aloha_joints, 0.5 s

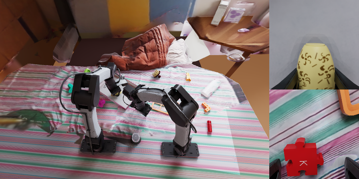R joints 49 105 65 -51 10 84, 228 -13 26, 12 -12 -98, -57 -82 3, 77. L joints -6 110 73 -49 8 48, 353 167 31, 5 -14 -99, -82 -57 4, 41. Camera -160 4 842, 56 4 -83, 4 -100 -2
[-0.113, 1.925, 1.275, -0.860, 0.134, 0.845, 0.42, 0.849, 1.835, 1.142, -0.886, 0.176, 1.462, 0.79]

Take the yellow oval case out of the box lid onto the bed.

[-0.118, 1.456, 1.073, -1.061, 0.133, 0.840, 0.26, 0.378, 1.411, 0.905, -0.913, -0.017, 0.854, 0.11]
